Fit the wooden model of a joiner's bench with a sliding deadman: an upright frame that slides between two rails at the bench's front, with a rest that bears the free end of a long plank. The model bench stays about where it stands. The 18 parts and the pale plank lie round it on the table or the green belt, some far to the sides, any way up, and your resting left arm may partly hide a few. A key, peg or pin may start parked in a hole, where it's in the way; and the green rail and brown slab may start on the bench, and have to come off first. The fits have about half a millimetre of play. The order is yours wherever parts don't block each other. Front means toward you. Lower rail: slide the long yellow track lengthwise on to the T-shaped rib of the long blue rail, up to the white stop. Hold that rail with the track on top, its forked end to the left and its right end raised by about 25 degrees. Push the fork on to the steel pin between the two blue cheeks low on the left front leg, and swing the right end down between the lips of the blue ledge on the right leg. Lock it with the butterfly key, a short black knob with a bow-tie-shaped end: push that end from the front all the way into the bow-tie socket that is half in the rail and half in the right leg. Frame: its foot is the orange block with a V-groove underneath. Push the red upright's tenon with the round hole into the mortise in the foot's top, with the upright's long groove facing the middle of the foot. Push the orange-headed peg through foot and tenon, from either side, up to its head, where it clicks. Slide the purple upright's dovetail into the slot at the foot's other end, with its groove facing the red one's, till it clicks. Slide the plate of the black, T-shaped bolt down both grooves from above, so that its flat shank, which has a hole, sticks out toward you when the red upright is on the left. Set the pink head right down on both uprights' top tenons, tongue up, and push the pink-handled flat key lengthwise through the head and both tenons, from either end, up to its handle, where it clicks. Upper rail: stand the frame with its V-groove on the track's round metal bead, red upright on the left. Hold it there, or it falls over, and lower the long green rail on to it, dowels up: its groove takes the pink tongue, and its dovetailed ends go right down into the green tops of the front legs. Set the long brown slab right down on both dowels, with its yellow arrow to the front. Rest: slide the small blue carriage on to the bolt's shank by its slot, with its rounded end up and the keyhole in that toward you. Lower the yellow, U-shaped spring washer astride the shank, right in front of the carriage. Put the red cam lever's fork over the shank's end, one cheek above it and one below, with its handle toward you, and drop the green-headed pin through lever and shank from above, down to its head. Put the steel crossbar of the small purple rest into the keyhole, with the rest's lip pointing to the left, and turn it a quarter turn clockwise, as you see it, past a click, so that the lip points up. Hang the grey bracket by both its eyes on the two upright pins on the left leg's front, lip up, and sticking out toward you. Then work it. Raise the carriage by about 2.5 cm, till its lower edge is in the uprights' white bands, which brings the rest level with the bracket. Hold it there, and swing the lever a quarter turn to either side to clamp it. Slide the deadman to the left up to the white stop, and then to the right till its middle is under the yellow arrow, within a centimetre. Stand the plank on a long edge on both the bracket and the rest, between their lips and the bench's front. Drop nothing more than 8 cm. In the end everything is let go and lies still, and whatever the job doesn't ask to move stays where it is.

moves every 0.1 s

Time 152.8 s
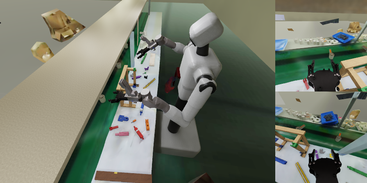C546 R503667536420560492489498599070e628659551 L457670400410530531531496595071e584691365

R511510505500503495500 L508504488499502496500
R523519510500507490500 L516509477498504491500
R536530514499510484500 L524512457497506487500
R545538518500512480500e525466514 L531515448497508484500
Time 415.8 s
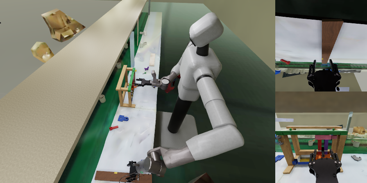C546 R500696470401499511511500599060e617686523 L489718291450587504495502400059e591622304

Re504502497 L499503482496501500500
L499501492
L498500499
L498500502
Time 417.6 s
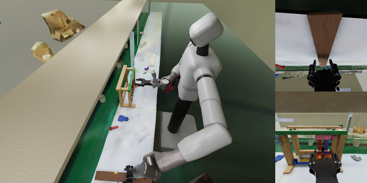C546 R500697471401499511511500599060e617686522 L485725289450586504493500400059e581624306

L497507499
L496507500
L496506500
L498503500
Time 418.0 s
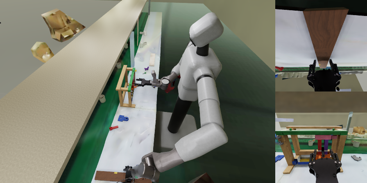C546 R500697471401499511511500599060e617686522 L483727289450587504493500400059e578624307

hold
L500500500501500500460
L500500500501500500460
L499500499500499500460
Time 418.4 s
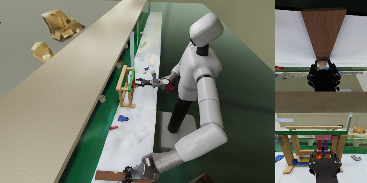C546 R500697471401499511511500599060e617686522 L483728289450587504493501400046e578625307

L499500500500499500460
L500500500500500500460
L500500501500500500460
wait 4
L499490501
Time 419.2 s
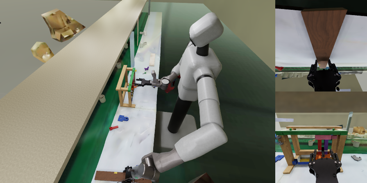C546 R500697471401499511511500599060e617686522 L483727289451587504494501400046e579624307

L499480501
L497471502
L495467504501501502490
L496471514501504502490
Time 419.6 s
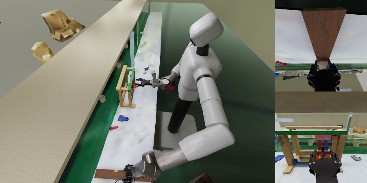C546 R500697471401499511511500599060e617686522 L484718290452587504492500400046e584623306

L496475523501506502490
L498472537501509502490
L498466545501511502490
L498461552501513502490
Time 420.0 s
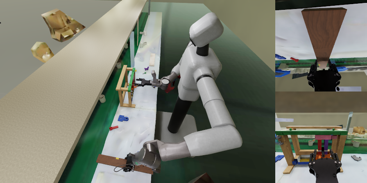C546 R500697471401499511511500599060e617686522 L485708304453587511478501402046e590622304

L498458555501514502490
L499457556501515502490
L499457556501515502490
L499457556500514502490
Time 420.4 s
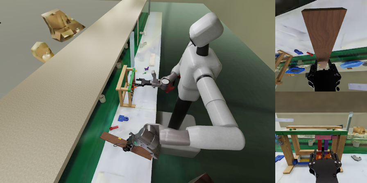C546 R500697471401499511511500599060e617686522 L486693326456587521459501409046e592622304

L499457556500514502490
L499460559501516502490
L500463559501516502490
L501465559500516502490
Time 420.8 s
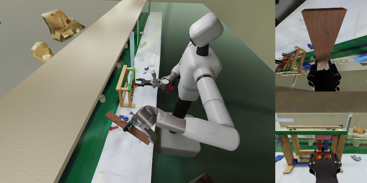C546 R500697471401499511511500599060e617686522 L487680347460587530443502418046e588621305

L501464559500516502490
L501468562500516502490
L501472563500517502490
L502477565500518501490
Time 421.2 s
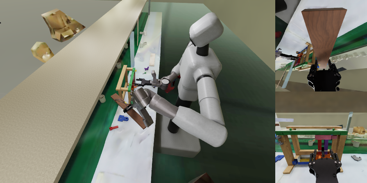C546 R500697471401499511511500599060e617686522 L489668375468586539423501436046e575618308

L502479564500517501490
L503484565500517501490e460493520
L503489565500518501490e459493524
L503494567500518500490
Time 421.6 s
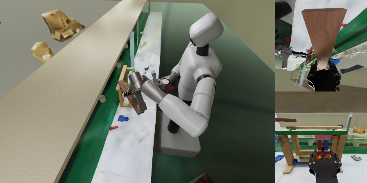C546 R500696471401499511511500599060e617686522 L490663401479586546410500457046e559614317

L503495567500518500490
L504499566500518500490
L503503565500517501490
L504505565500517500490e467483546
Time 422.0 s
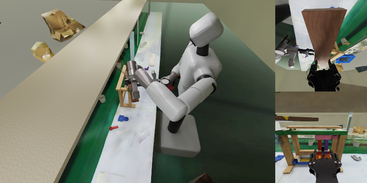C546 R500696471401499511511500599060e617686522 L492663425489586549402500478046e545611330

L505505566500517500490e469481551
L502503559499516501490
L502502555499515501490
L500502546500512501490
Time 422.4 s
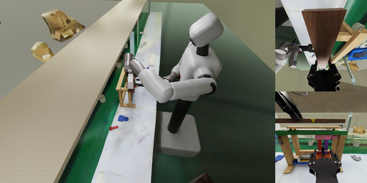C546 R500696471401499511511500599060e617686522 L494665452502586550400500504046e534606351

L501502539500510500490
L493505522500505500490
L485507511
L485506502
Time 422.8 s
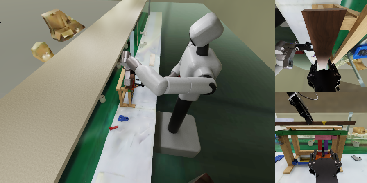C546 R500696471401499511511500599060e617686522 L491667460505586550401499511046e531606362

L490504502
L495501501
L498500501
hold
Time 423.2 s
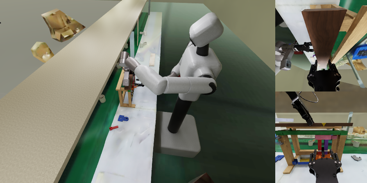C546 R500696471401499511511500599060e617686522 L489668460505586550401500511046e530607363

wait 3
L500500500
L500501500499501500490
L500503500
L500503500
L500503500
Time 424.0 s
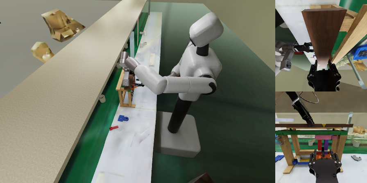C546 R500696471401499511511500599060e617686522 L489669460506587549401500512046e530607364

L500503500
L500503500
L499503500
L500505500
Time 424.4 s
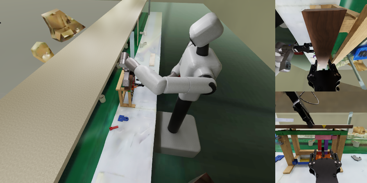C546 R500696471401499511511500599060e617686522 L489670460506587549401500512046e530607364

L500506500
L500505499
L500504499
L500504500
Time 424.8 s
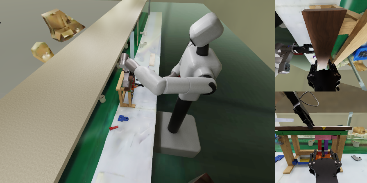C546 R500696471401499511511500599060e617686522 L489672460505587549401500512046e530608364

L500503500
L500503500
L501503500
L501502500
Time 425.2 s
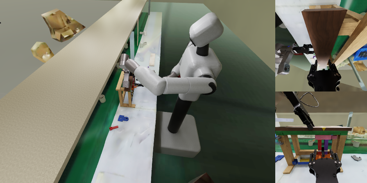C546 R500696471401499511511500599060e617686522 L489673460505587549401500512046e530608364

L500500500
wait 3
L500500500500500500514
L500500500500500500511
L500500500500500500509
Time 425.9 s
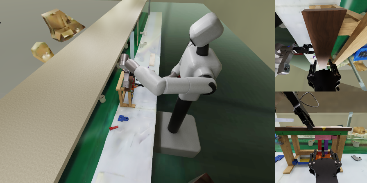C546 R500696471401499511511500599060e617686522 L489673460505587549401500512055e530608364

hold
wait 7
L500491495
L499482490
L500477487501500499500
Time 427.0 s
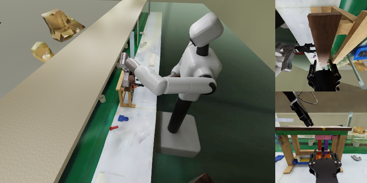C546 R500696471401499511511500599060e617686522 L489669458507587549401501512055e530607362

L503478486
L516486490503499495491
L528493494504500491491
L543498493507500486494e507506474
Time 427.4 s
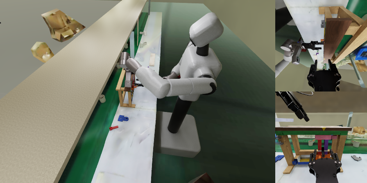C546 R500696471401499511511500599060e617686522 L498663455515583554401510512048e533606355

L554499492509499482500
L546501488512496479500
L537499490515493477500
L522499490516490476500
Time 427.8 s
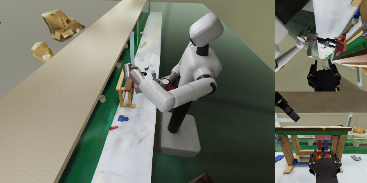C546 R500696471401499511511500599060e617686522 L515662451534563570408538510048e537615341

L514499491516489477500
L505500492516488477500
L502500492516487477500
L499500492515487477500
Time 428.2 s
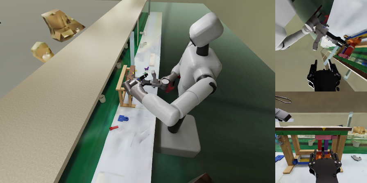C546 R500696471401499511511500599060e617686522 L518660449536532588424565508048e543627332

L499500491515487478500
L496500492515486478500
L494501492515486477500
L494501492515487478500
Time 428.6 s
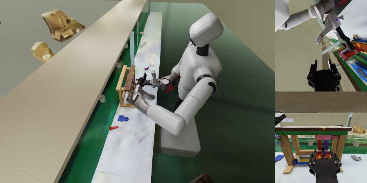C546 R500696471401499511511500599060e617686522 L515659446523500597446583513048e550635326

L494501492515487478500
L494503491515486478500
L494506490514486477500
L495508489514486477500
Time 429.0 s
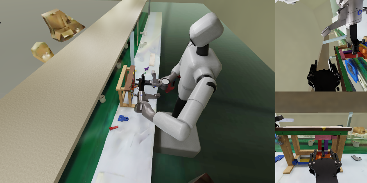C546 R500696471401499511511500599060e617686522 L511658443498474596471593524048e556642323

L495509488514486477500
L496512487514487477500
L496514486513487477500
L495516484513486477500
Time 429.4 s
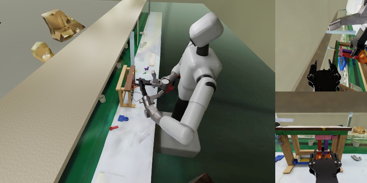C546 R500696471401499511511500599060e617686522 L508662437467460586495591541048e562648321

L495517483513486477500
L495521482512486476500
L496523481512486476500
L496525479512486476500
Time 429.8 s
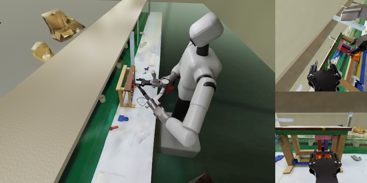C546 R500696471401499511511500599060e617686522 L504671428436463567514581558048e567653320

L495526479512487476500
L494530476512486476500
L494533473511486476500e520513498
L494537471510486476500e522511497
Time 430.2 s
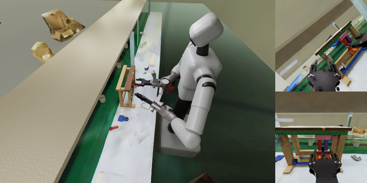C546 R500696471401499511511500599060e617686522 L501684417414481547526562574048e573658320

L493538468510486476500
L492538469510486476500
L492536469510486476500
L491535469511487476500
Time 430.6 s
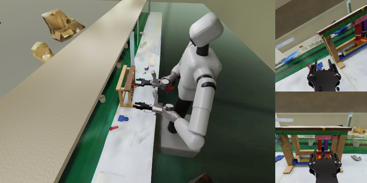C546 R500696471401499511511500599060e617686522 L497699405404506528528543586048e577659319

L490535470511487476500e511498494
L488534471512489477500e510496494
L488534472513490477500
L487525476512492481500
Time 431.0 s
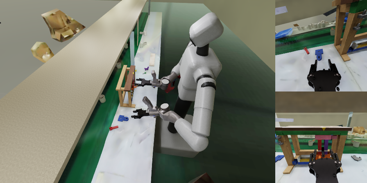C546 R500696471401499511511500599060e617686522 L494718393410541516524513596048e580657316

L486518482511495486500
L488510488508497492500
L491505490504498495500
L495501496502499498500
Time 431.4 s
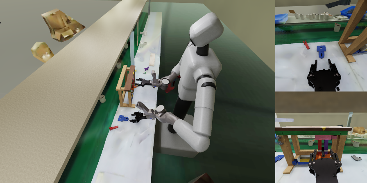C546 R500696471401499511511500599060e617686522 L491723389416551518521500598048e580654315

L496498497
L498498499
L498498499
L498498499
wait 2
L491503501
L485506502
